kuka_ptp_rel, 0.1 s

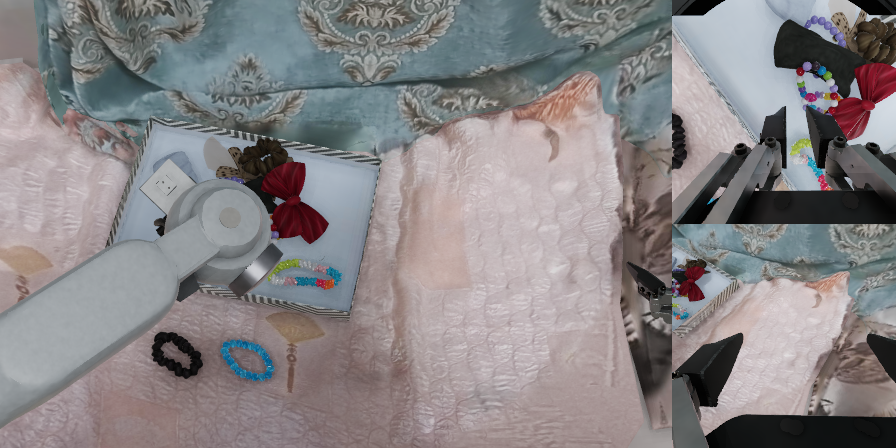R joints -105 43 56 127 46 -35 -7, 413 -326 260, 77 22 -59, 28 -96 1, 98. L joints 4 -56 53 -88 -133 -10 -68, 551 136 94, 39 3 -92, 59 -77 23, 19. Camera 120 58 1055, 41 -5 -91, -13 -99 0

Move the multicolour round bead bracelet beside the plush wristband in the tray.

L: PTP_REL {A1 -0.08, A2 -0.18, A3 -0.13, A4 0.42, A5 -0.31, A6 0.40, A7 0.03}
L: GRIP(17.8)
